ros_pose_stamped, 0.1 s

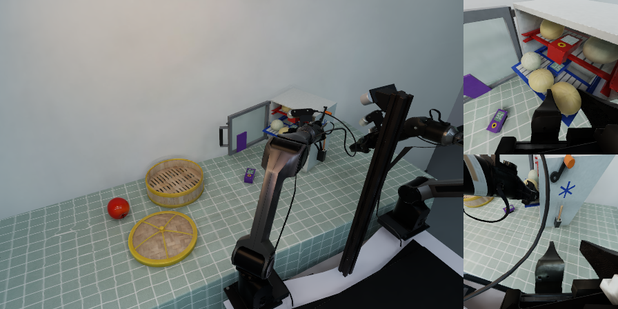R 224 -254 202, 72 19 -66, 26 -96 0, 52. L 396 -127 180, 75 -34 -57, -41 -91 1, 49. Camera -441 580 841, 73 -37 -58, -45 -89 0
right_pose: {position: {x: 0.2238, y: -0.2543, z: 0.2017}, orientation: {x: -0.904, y: -0.121, z: -0.406, w: 0.053}}
right_gripper: {position: 0.0518}
left_pose: {position: {x: 0.3959, y: -0.1268, z: 0.1799}, orientation: {x: 0.866, y: -0.182, z: 0.453, w: 0.103}}
left_gripper: {position: 0.0489}

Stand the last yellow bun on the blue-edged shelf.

right_pose: {position: {x: 0.2237, y: -0.2544, z: 0.2019}, orientation: {x: -0.904, y: -0.122, z: -0.407, w: 0.052}}
right_gripper: {position: 0.0521}
left_pose: {position: {x: 0.3959, y: -0.1269, z: 0.1727}, orientation: {x: 0.868, y: -0.185, z: 0.450, w: 0.099}}
